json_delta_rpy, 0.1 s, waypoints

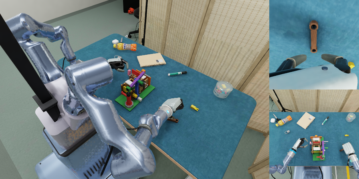R 365 -353 60, 15 -30 -94, 91 42 1, 32, tips -6 69 134, -4 124 141, -12 86 85, -30 85 81, -49 91 78. L 395 53 131, 4 -98 -17, 100 5 -2, 24, tips -8 71 134, -6 119 141, 5 86 86, 23 87 81, 41 93 79. Camera -130 -521 780, 49 47 -73, 68 -73 0

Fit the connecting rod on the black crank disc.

{"right": {"position": {"x": -0.3, "y": 0.9, "z": -3.3}, "rotation": {"roll": 0.0, "pitch": 0.0, "yaw": 0.1}, "grip": 0.29, "middle": {"middle_x": 0.0, "middle_y": 0.0, "middle_z": 0.1}}, "left": {"position": {"x": 0.4, "y": -0.2, "z": 0.3}, "rotation": {"roll": 0.2, "pitch": -0.3, "yaw": 0.4}, "grip": 0.28, "thumb": {"thumb_x": 0.0, "thumb_y": 0.9, "thumb_z": -0.2}, "index": {"index_x": 0.0, "index_y": -0.8, "index_z": -0.3}, "ring": {"ring_x": 0.0, "ring_y": 0.0, "ring_z": 0.1}}}
